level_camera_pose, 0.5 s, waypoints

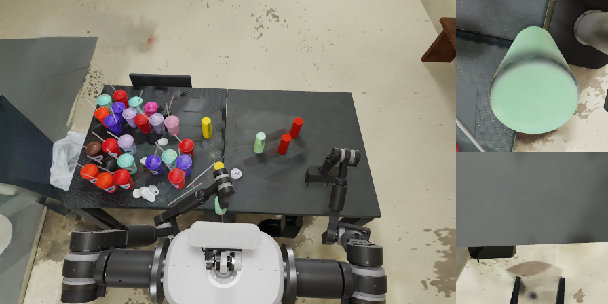R 445 1257 536, 1 100 -3, 100 -2 -3, 80. L -18 1253 461, 2 100 1, 17 1 -99, 80. Camera 1413, 1 87 50, 100 -1 0
R611814384501600497600498497080 L495813365502600501517501401080

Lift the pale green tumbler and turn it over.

R611814384501600497600499497080 L493823364500600500521500402077
